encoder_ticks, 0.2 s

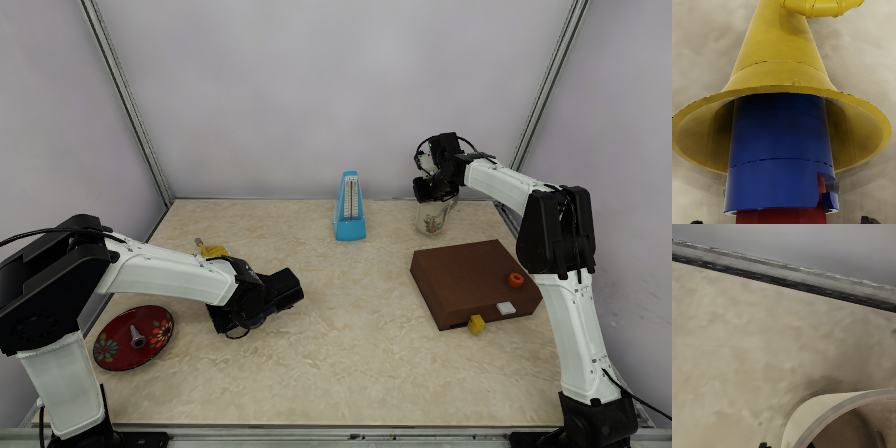R joints 15 136 125 -37 2 -1, 603 -241 125, 64 14 -75, 25 -97 3, 14. L joints -54 103 58 -45 -47 -87, 275 236 51, 59 44 -68, 57 -82 -4, 63. Camera -170 7 659, 77 0 -64, 0 -100 0
2222,3593,3468,1623,2073,2041,14,1439,3224,2711,1535,1511,1053,63

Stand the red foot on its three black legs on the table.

2222,3601,3483,1603,2070,2040,0,1439,3224,2711,1535,1511,1053,62
